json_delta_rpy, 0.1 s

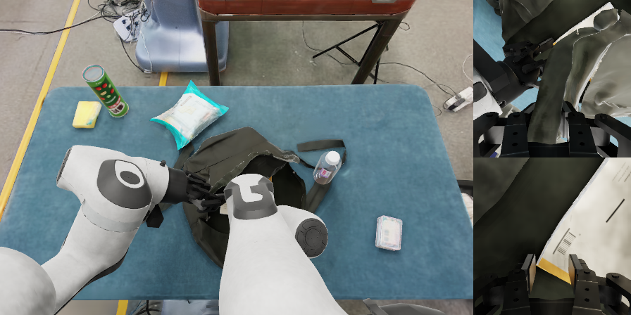R 379 -96 34, 32 15 -94, 83 43 35, 33. L 397 36 206, 2 -73 -68, 79 43 -44, 12. Camera 207 -12 867, 40 0 -92, -3 -100 -1

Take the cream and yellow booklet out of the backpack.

{"right": {"position": {"x": 3.3, "y": 0.5, "z": -0.3}, "rotation": {"roll": 0.2, "pitch": -0.1, "yaw": 0.0}}, "left": {"grip": 0.00}}
